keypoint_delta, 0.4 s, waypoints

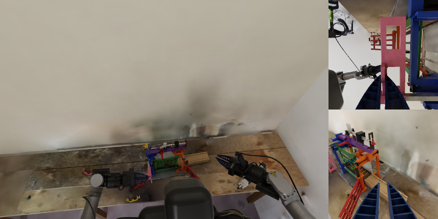R 284 933 421, -72 32 61, 64 0 76, 12. L -137 1040 349, 95 26 15, -16 1 99, 6. Camera 1203, -2 76 65, 100 3 0

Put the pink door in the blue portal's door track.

R500500500503500503497500497 L498500505502500495500500506
